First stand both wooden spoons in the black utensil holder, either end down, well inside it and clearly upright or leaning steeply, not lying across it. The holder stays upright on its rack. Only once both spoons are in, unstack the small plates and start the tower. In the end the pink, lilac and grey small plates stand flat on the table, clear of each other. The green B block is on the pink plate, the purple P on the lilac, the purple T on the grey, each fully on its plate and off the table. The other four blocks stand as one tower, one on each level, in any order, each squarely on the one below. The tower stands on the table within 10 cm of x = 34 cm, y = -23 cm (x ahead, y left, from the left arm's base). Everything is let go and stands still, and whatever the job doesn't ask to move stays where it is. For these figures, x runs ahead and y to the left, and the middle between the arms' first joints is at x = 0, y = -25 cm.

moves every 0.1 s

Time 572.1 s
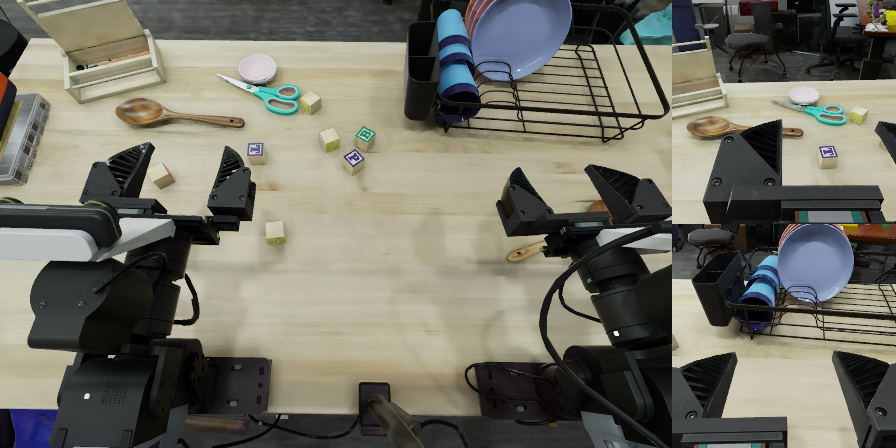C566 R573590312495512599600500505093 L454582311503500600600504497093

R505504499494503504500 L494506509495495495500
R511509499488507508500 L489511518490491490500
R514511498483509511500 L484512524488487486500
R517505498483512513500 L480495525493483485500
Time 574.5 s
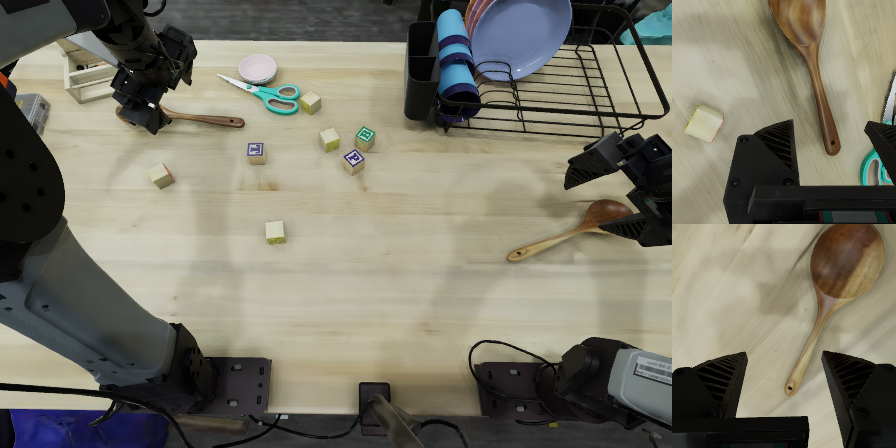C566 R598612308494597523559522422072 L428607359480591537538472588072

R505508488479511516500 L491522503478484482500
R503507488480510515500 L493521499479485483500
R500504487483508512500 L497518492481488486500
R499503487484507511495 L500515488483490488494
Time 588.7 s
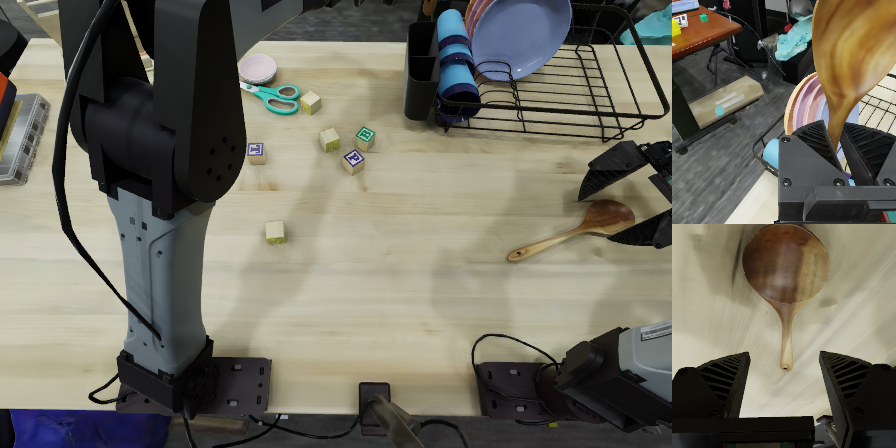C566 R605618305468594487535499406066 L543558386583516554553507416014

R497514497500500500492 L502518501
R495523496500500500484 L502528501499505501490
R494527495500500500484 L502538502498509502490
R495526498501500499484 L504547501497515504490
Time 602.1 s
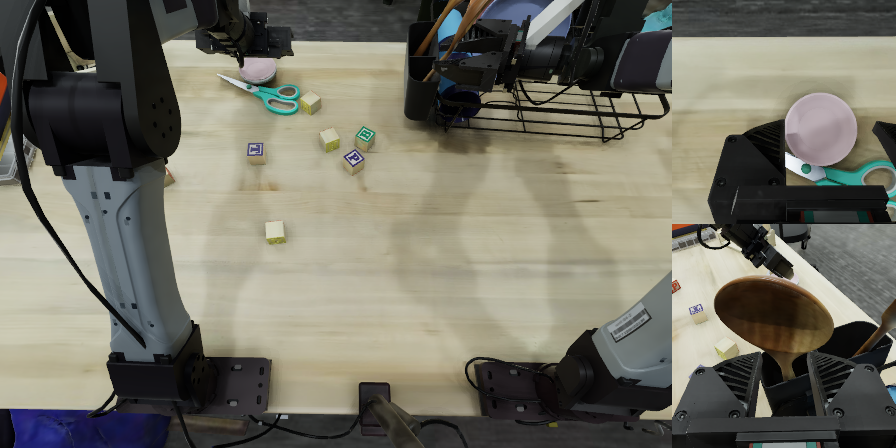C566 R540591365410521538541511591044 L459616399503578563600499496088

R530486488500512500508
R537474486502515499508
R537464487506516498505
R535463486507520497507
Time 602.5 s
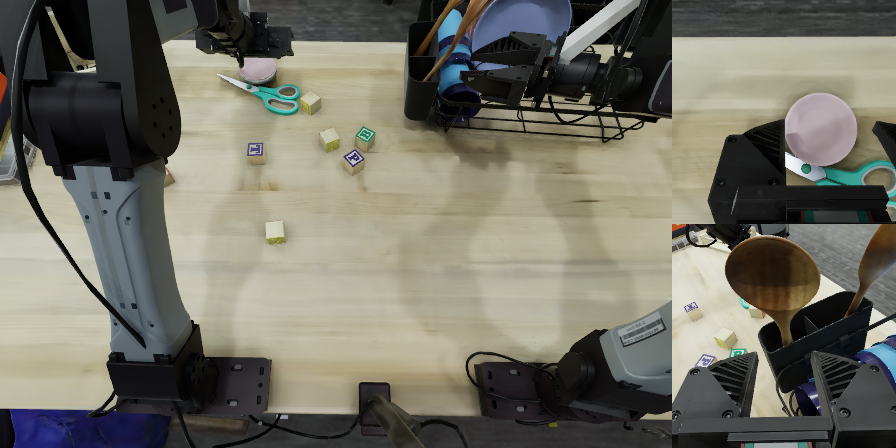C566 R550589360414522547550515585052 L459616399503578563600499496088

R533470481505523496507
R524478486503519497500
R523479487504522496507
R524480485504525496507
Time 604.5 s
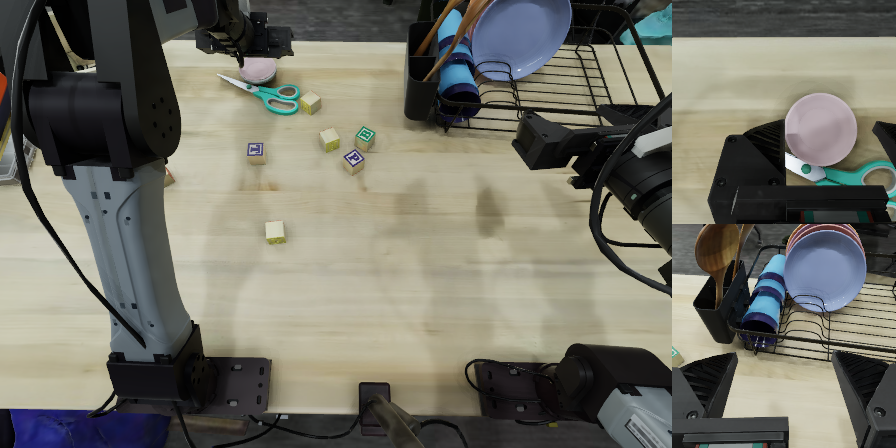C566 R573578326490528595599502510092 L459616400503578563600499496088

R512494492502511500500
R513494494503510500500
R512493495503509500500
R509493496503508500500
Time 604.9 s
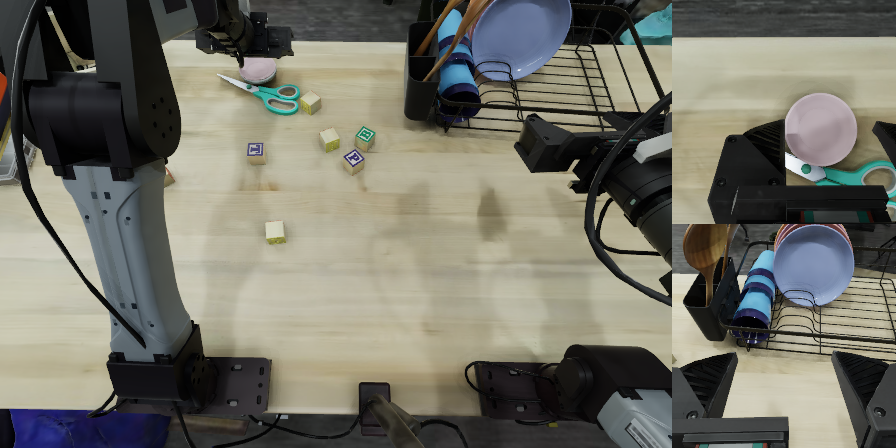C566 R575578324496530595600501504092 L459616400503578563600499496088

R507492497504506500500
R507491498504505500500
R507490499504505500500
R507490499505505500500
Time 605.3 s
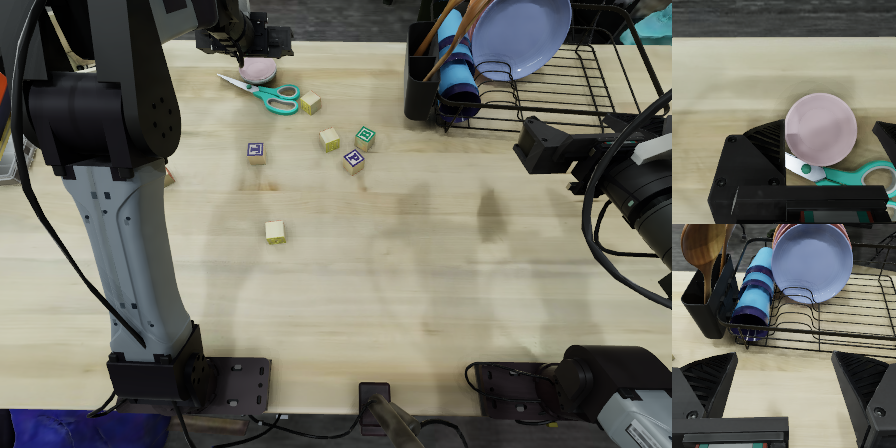C566 R575579324497530595600500503092 L459616400503578563600499496088

R507489499505505500500
R505490499505504501500
R503492500504503501500
R501494501503501501500
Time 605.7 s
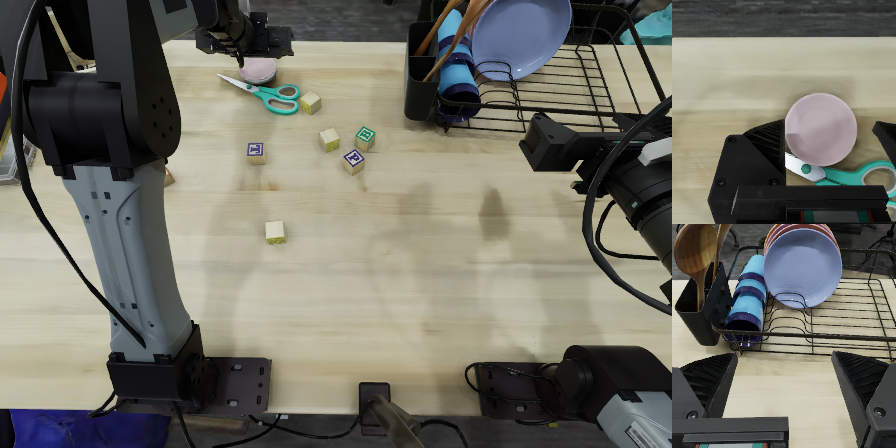C566 R577577323501528596600501499092 L459616400503578563600499496088

R500496501
R500497501
hold
hold
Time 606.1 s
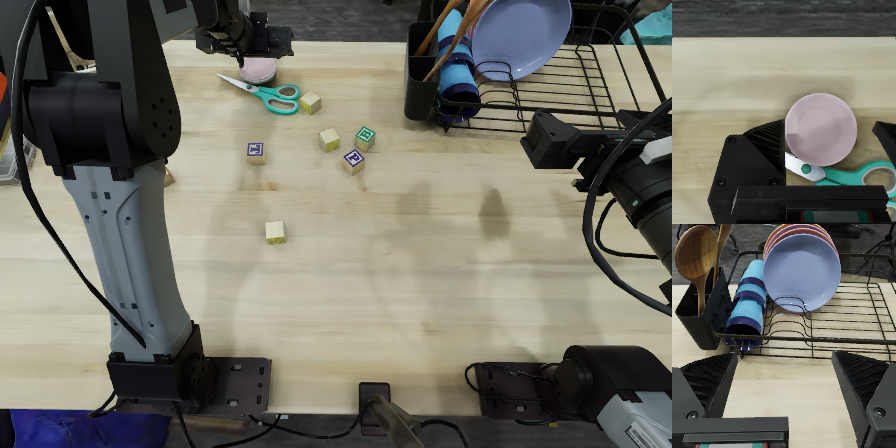C566 R577576324501526597600501499092 L459616400503578563600499496088

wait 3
L499505503
L499510505
L498515507
L498517509
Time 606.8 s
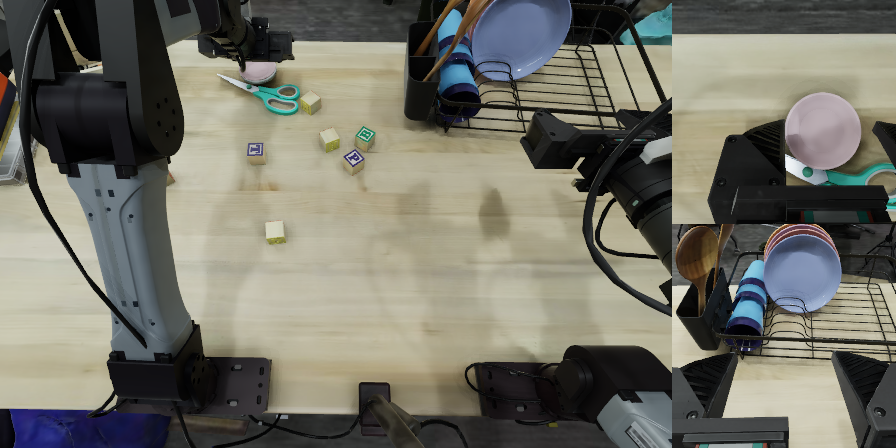C566 R576576324501526597600501499092 L459620400503578562600499496088

L498513509
L498507510
L499501510
L499500510
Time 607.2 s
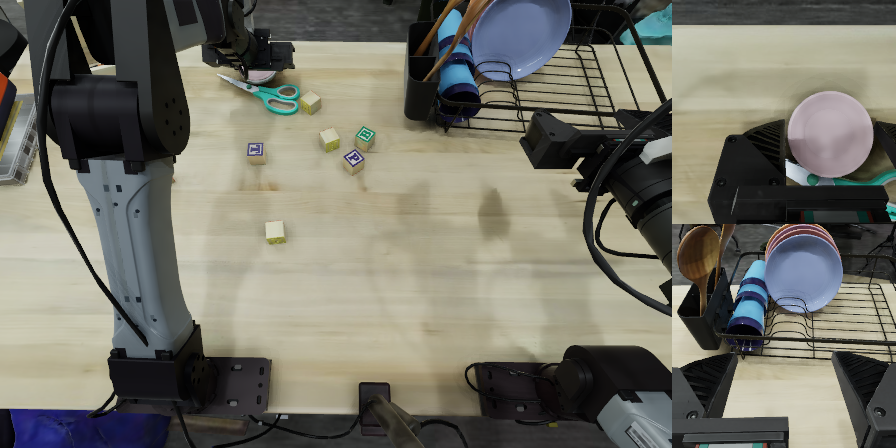C566 R576576324500526597600501499092 L458625401503579561600499496088

L499499510
L499500509
L499499508
L499499506
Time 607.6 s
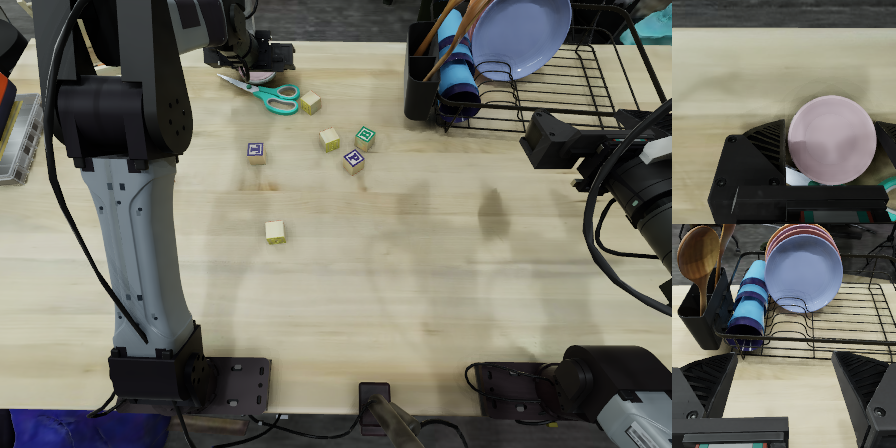C566 R576576324500526597600501499092 L458626402503579562600499496088

L499497506
L499497506
L499497505
L499497505
L499497505
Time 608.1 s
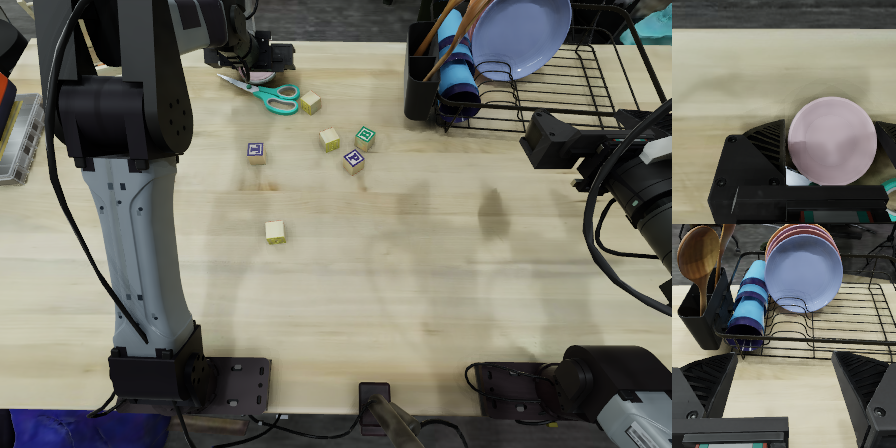C566 R576576324500526597600501499092 L458626402503578562600499496088

L499497505
L499497504501500500495
L499498502500500500495
L500499501500500500494
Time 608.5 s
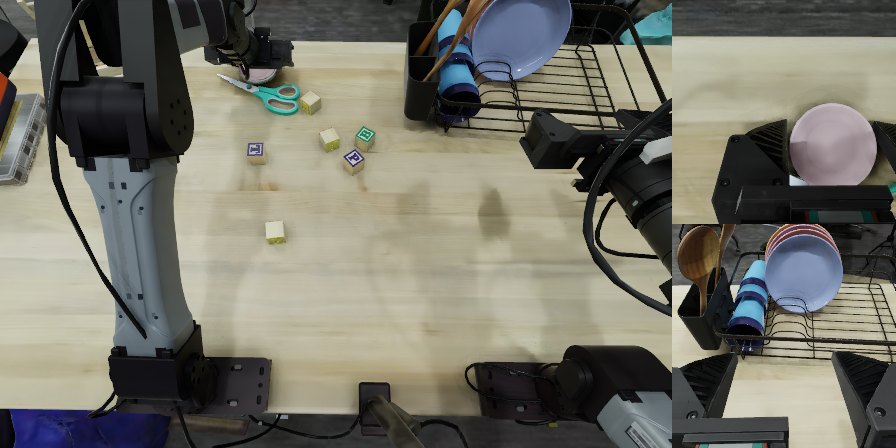C566 R576576324500526597600501499092 L458625404503577563600499496083

L500501499499500500494
L501502498499500500494
L501503498499500500494
L501502498499500500494
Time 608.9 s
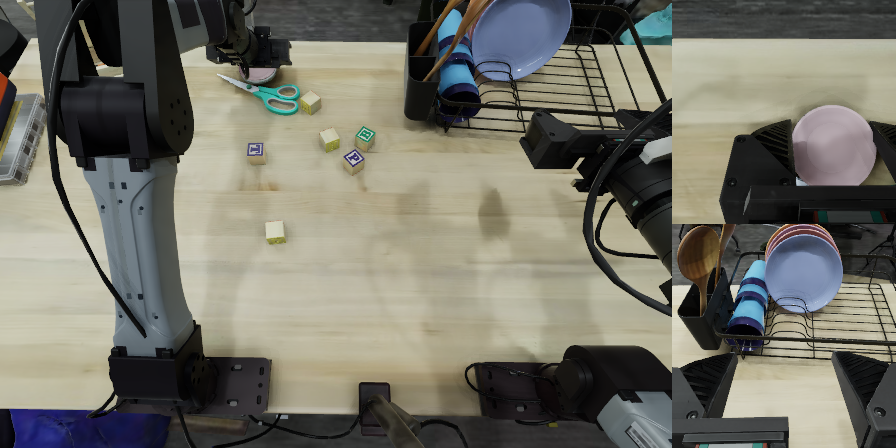C566 R576576324500526597600501499092 L458625404503577563600499496076

L501502498499500500494
L501502498499500500494
L501502498499500500495
L501502498499500500495
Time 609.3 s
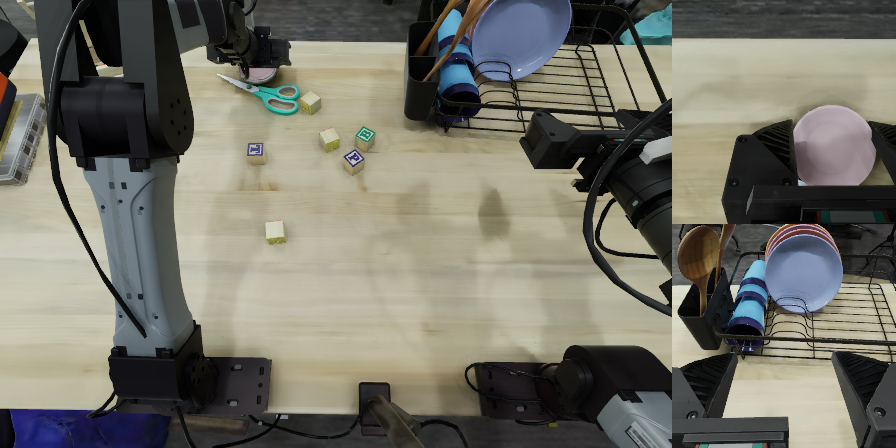C566 R576576324500526597600501499092 L458625404503577563600499496074

L501493498499500500507
L501484498
L500469496
L500455495
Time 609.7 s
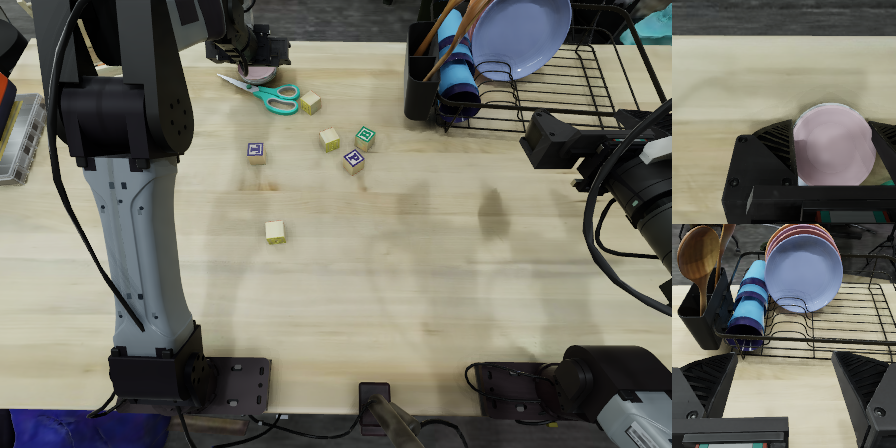C566 R576576324500526597600501499092 L458624403503579561600499497074

L497455486
L494454477
L490460466504500500500
L487469460505500500500
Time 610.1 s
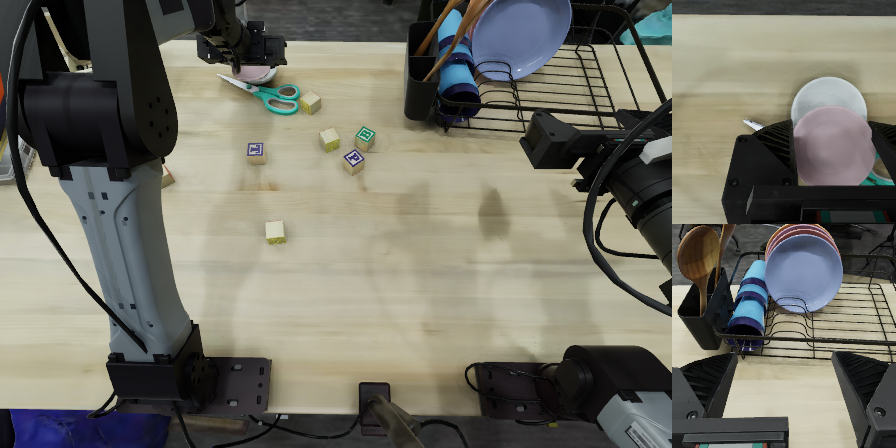C566 R576576324500526597600501499092 L456619394503581558600499497074

L486477462506501500500
L487484467507501500500
L489485472508501500500
L491484477509502500500
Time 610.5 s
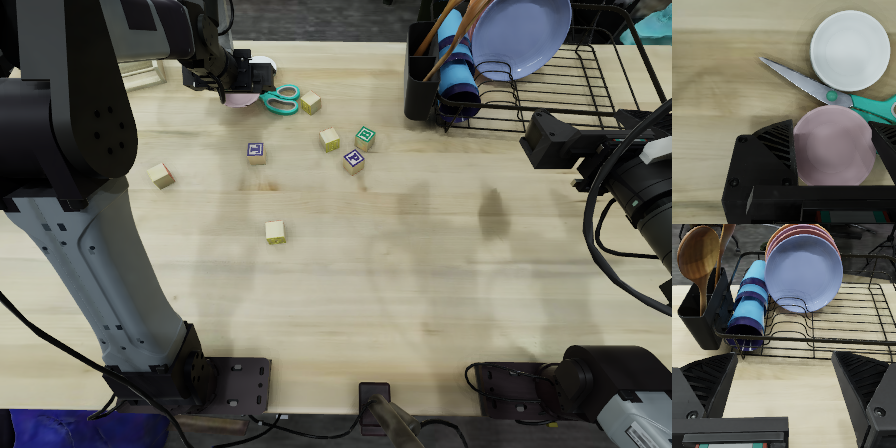C566 R576576324500526597600501499092 L452622379502583555600498498074

L493481483510502500500
L495481490510502500500
L496482494510501500500
L497483496509501501500
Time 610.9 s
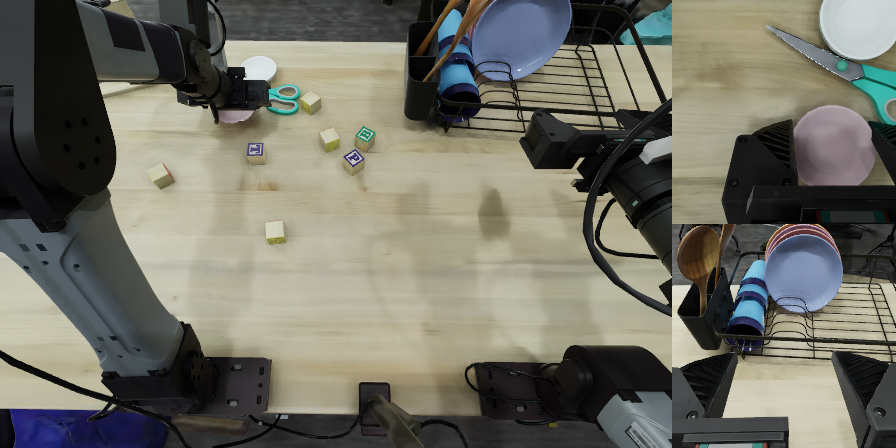C566 R576576324500526597600501499092 L450624373503582556600498498074

L497483497508501501500
L497482499508501501500
L496481499508501501500
L496482498508501500500
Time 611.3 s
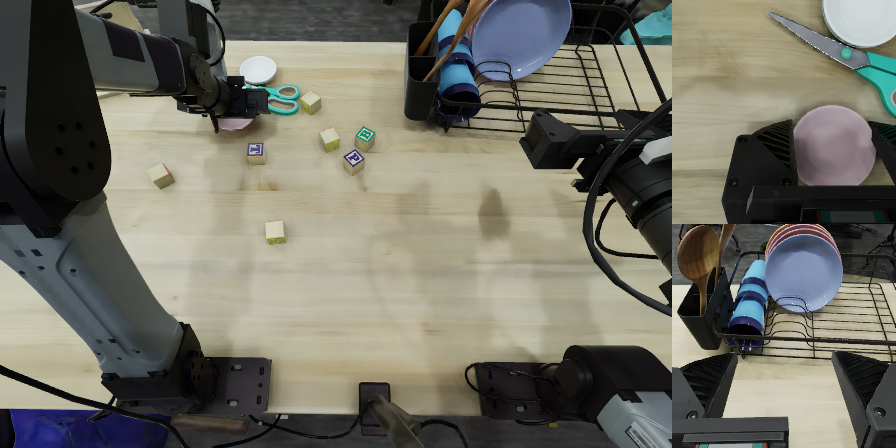C566 R576576324500526597600501499092 L450626371503582557600498497074

L497481500508501500500
L498481501508501500500
L499481501507501501500
L499481501507502501500
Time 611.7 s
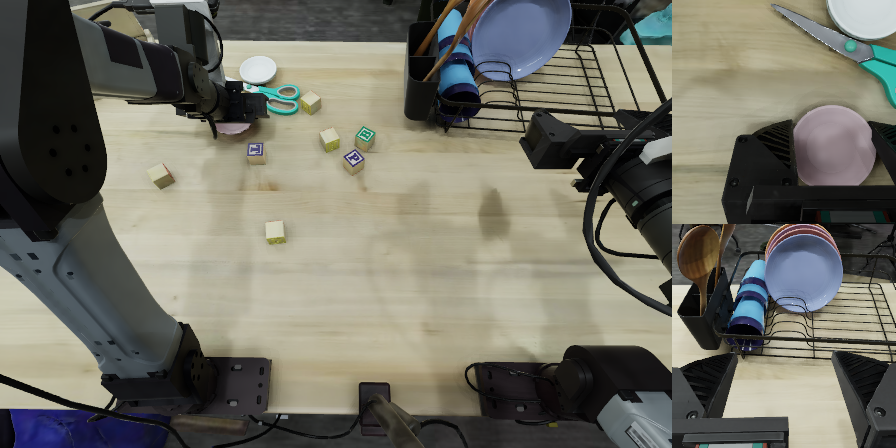C566 R576576324500526597600501499092 L449627369503582557600498498074

L499480502507501501500
L499479503507501500500
L499479503507501500500
L499479503507501500500
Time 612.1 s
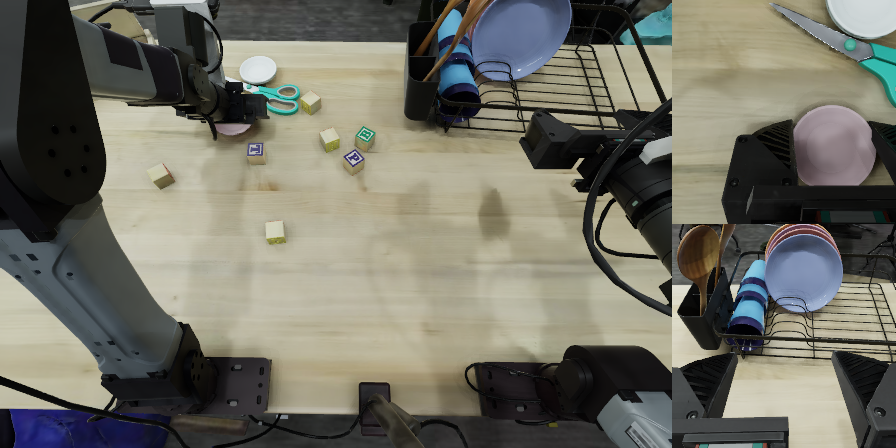C566 R576576324500526597600501499092 L449627369503581558600498497074

L499479503506501500500
L499481504506501500500
L500487504504501501500
L500496501
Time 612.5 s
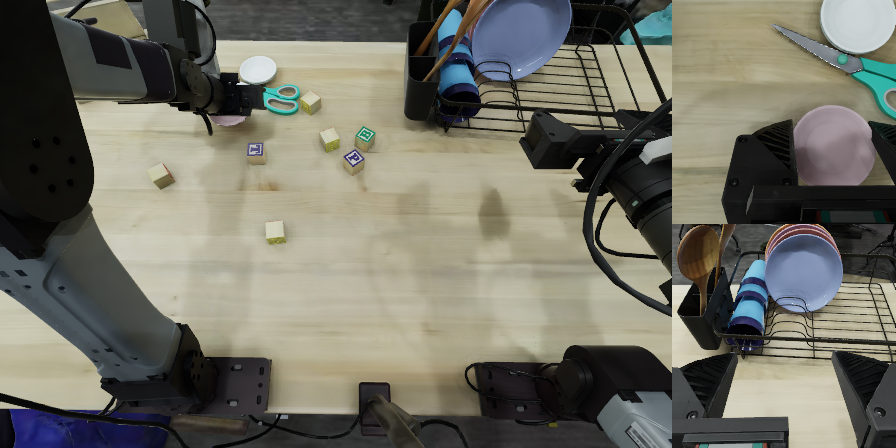C566 R576576324500526597600501499092 L449621370503578563600499496074

L501503498
L501505498
L500504498
L500503499
L500503499
L500503499
L500503499
L500503499
L500503499
L500508499
L500514499
L500518499
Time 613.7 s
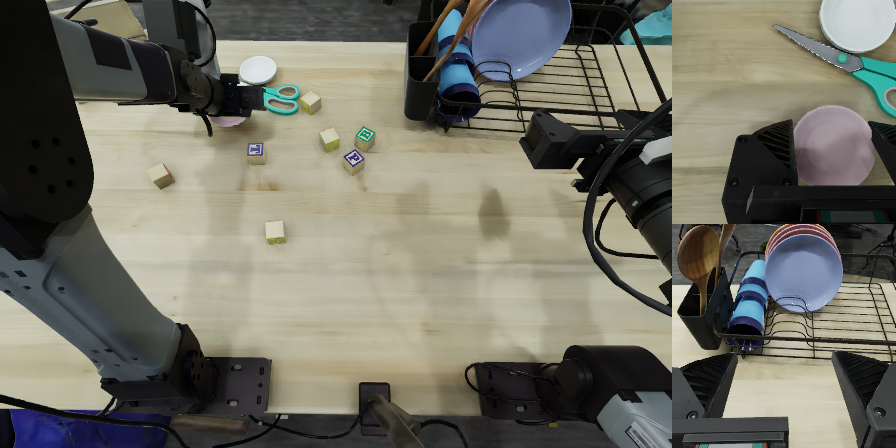C566 R576576324500526597600501499092 L449622370503578563600499496074

L500521500
L500519500
L500515501
L500511502
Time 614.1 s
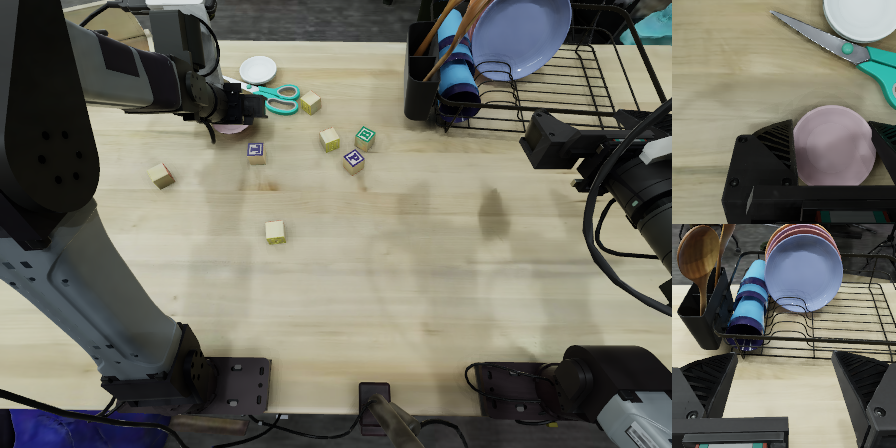C566 R576576324500526597600501499092 L449626369503578562600499496074

L500509503
L500509502
L500509501
L500509500
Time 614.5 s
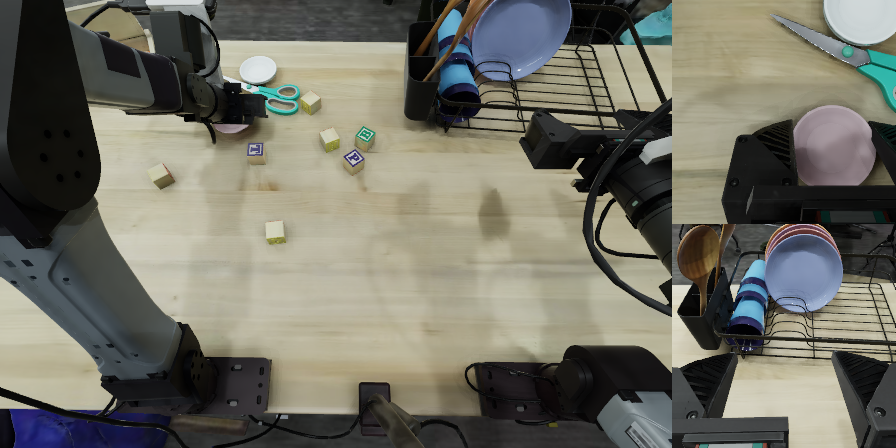C566 R576576324500526597600501499092 L449626370503578563600499496074

L501509500
L500509500499500499516
L500508500499500499516
L500504500500500500510
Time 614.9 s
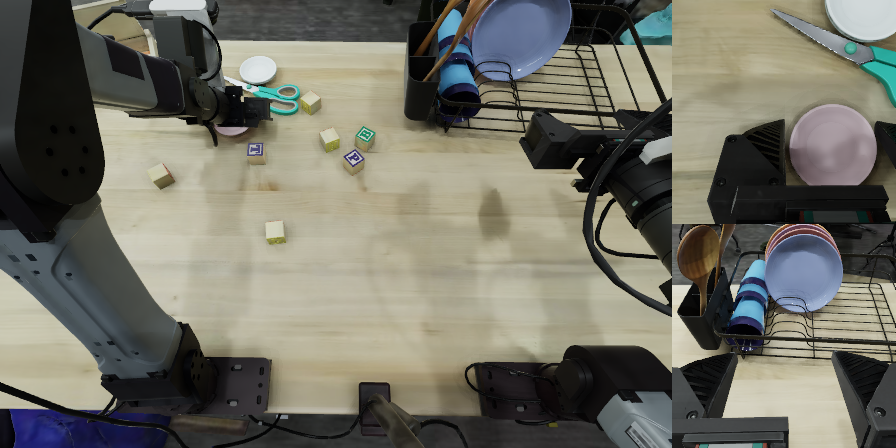C566 R576576324500526597600501499092 L449628369503578562600499496088

hold
hold
hold
L500491500
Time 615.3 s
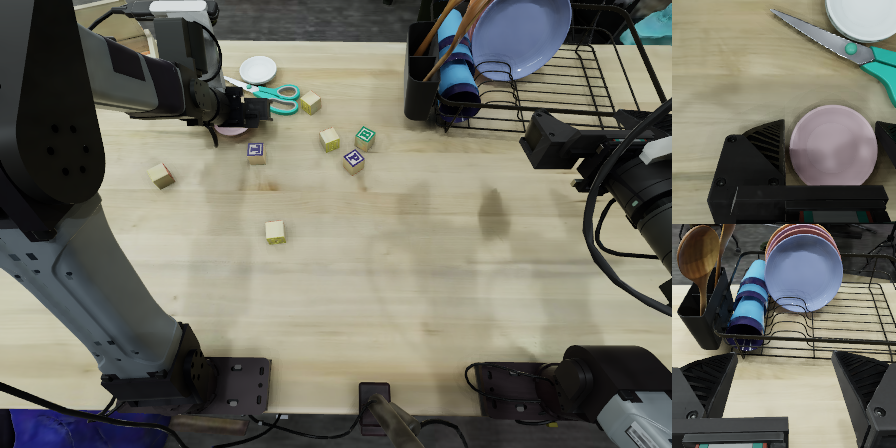C566 R576576324500526597600501499092 L449628370503578563600499496089

L500483500
L501468500
L501453502
L503447512
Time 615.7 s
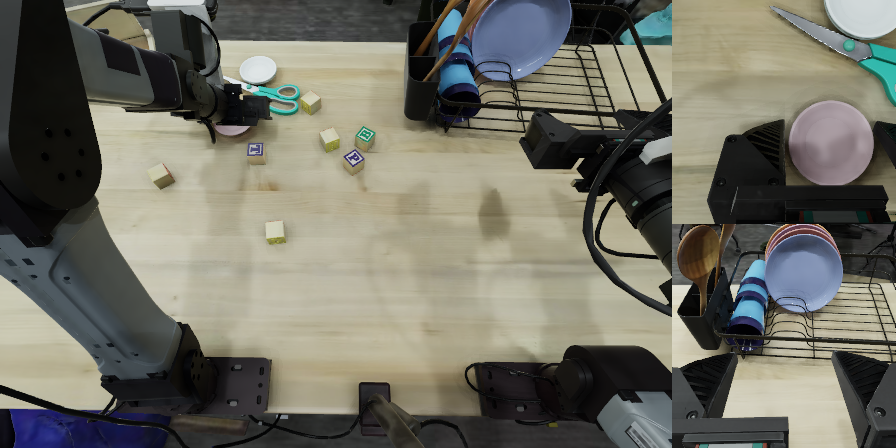C566 R576576324500526597600501499092 L449624369503579561600499496089

L504447522
L509463531
L513481533
L512497529497499499500
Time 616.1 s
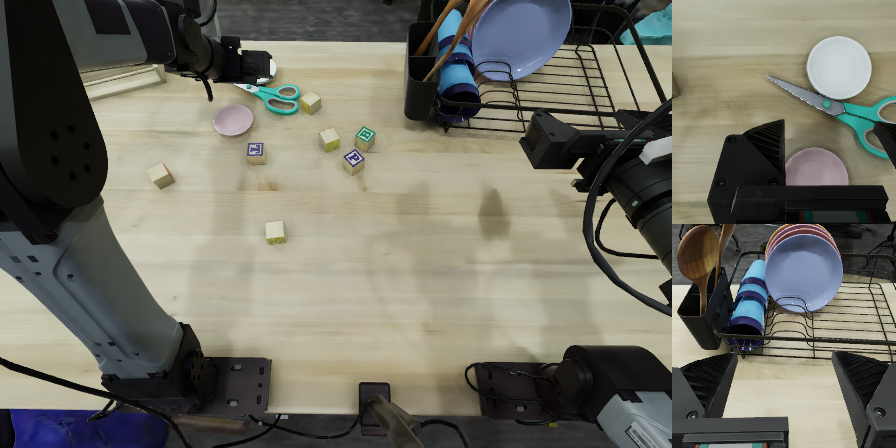C566 R576576324500526597600501499092 L452611382505575566600499494089

L511510527494498499500
L508511525494497499500
L508504527496497500500
L507499524498498500500
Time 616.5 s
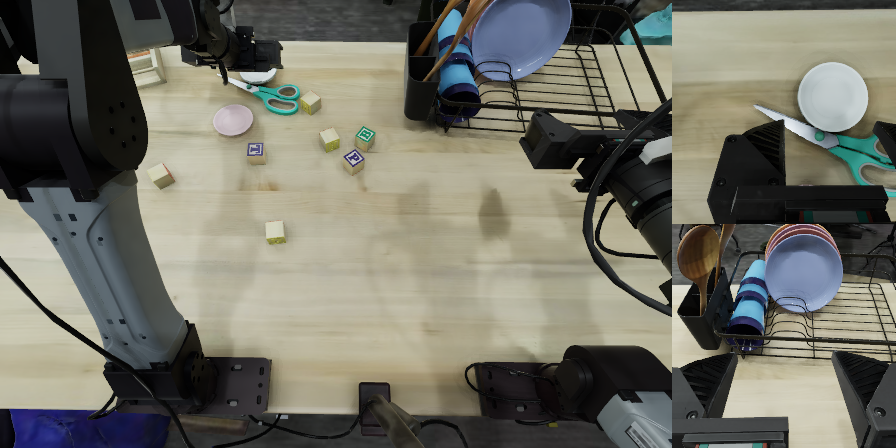C566 R576576324500526597600501499092 L454615390505577564600498494089

L504498514498498500500
L503500511498498500500
L502502509497497500500
L503503510498498500500
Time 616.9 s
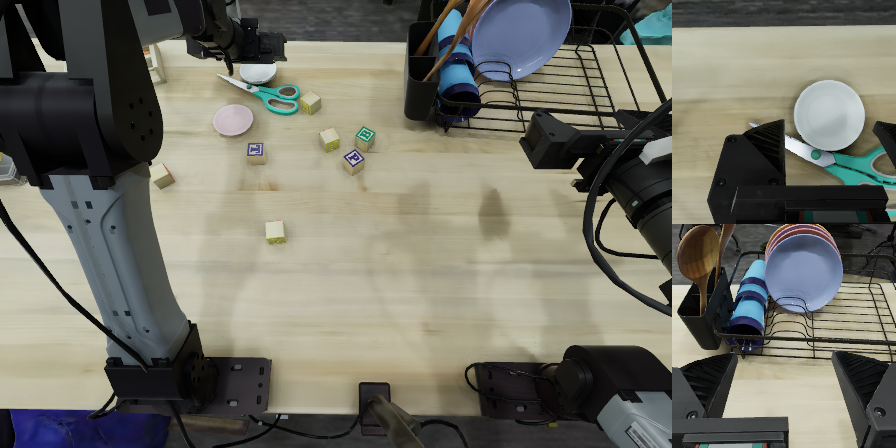C566 R576576324500526597600501499092 L456616396505577564600498494089

L504502509
L503501507
L502500508
L502499508
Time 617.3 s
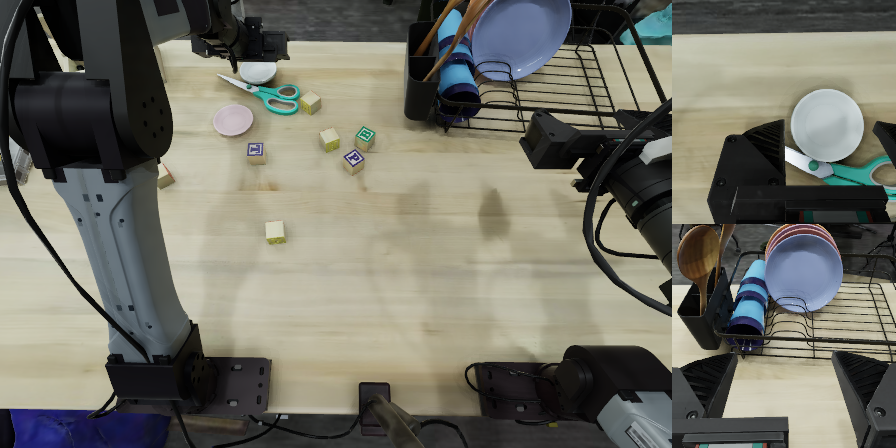C566 R576576324500526597600501499092 L457617399505577564600498494089

L502499507
L502500505
L501500503
hold
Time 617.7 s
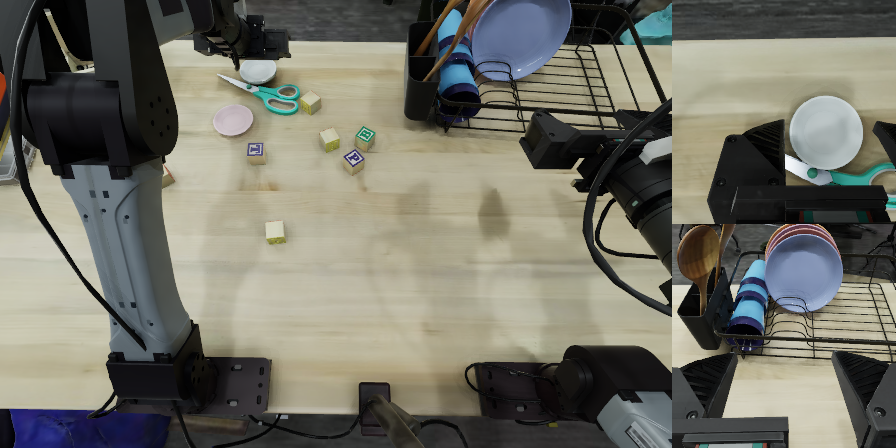C566 R576576324500526597600501499092 L457617400505577564600498494089

L500498501
L500497501
L500497501
L500498500
